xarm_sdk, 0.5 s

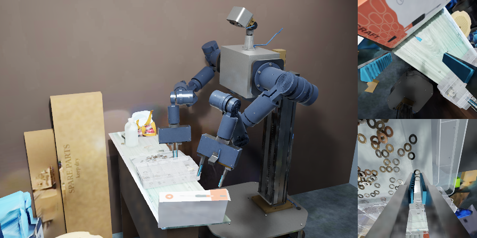R 388 9 32, 2 15 -99, -98 18 1, 9. L 390 426 132, 30 -1 -95, 62 -75 20, 92. Camera 952 1616 860, -32 -88 -34, -94 34 0
right.set_servo_cartesian([387.6, 9.4, 32.3, 179.5, 8.7, -100.3])
right.set_gripper_position(84)
left.set_servo_cartesian([389.8, 426.2, 131.9, 168.0, -12.7, 42.2])
left.set_gripper_position(847)

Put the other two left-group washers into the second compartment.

right.set_servo_cartesian([393.4, 26.5, 63.1, 180.8, 14.0, -94.7])
right.set_gripper_position(56)
left.set_servo_cartesian([388.6, 424.1, 130.9, 168.0, -12.6, 42.2])
